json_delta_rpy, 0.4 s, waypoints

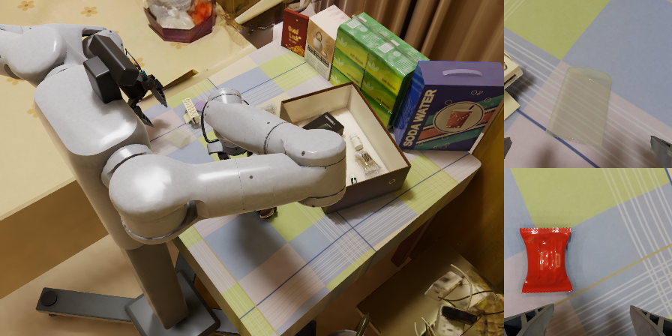R 320 11 124, 22 12 -97, 88 -45 14, 44. L 230 298 94, 29 -45 -85, -84 -54 0, 83. Camera -116 -616 1174, 35 45 -82, 80 -60 0

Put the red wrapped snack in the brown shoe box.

{"right": {"position": {"x": -32.7, "y": 25.4, "z": -41.8}, "rotation": {"roll": 0.2, "pitch": 1.1, "yaw": 1.5}}, "left": {"position": {"x": 0.1, "y": -0.1, "z": 0.0}, "rotation": {"roll": -0.1, "pitch": 0.0, "yaw": 0.1}}}
